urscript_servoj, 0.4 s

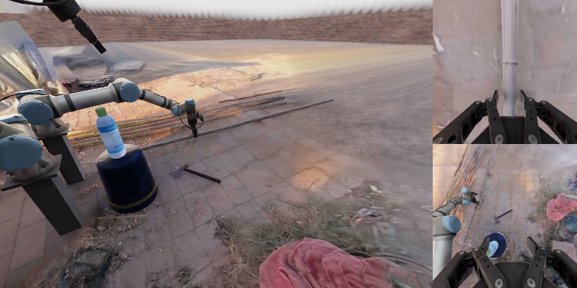R joints -72 -54 -111 -79 84 15, 368 -250 790, 48 2 -88, 4 -100 -1, 88. L joints -80 -178 -34 -54 90 20, 887 224 83, 9 -1 -100, -17 -98 0, 53. Camera 353 -1073 848, 43 74 -52, 86 -50 0
servoj([-1.2570, -0.9351, -1.9338, -1.3833, 1.4624, 0.2538]) # right
rq_move(0) # right
servoj([-1.3963, -3.1030, -0.5935, -0.9484, 1.5639, 0.3538]) # left
rq_move(102) # left

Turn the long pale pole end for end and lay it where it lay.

servoj([-1.3954, -3.1038, -0.5947, -0.9501, 1.5607, 0.3547]) # left
rq_move(227) # left
